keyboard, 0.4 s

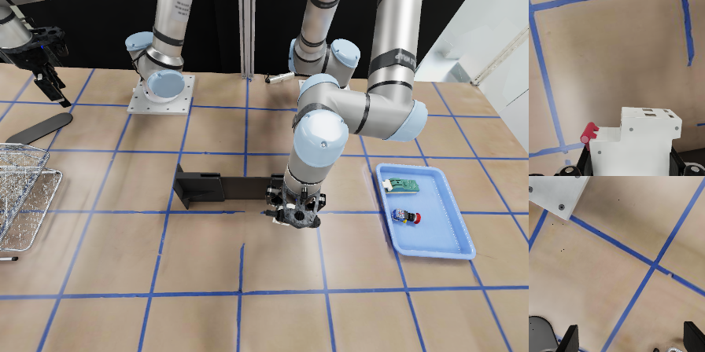R -570 496 538, 0 100 0, 53 0 -85, 88. L 101 557 218, 0 100 0, -99 0 16, 64. Camera 709, 5 87 50, 100 -6 0

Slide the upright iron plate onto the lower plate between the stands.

R> a119 f53 w12 q6 L> a45 f60 w13 q4 x40
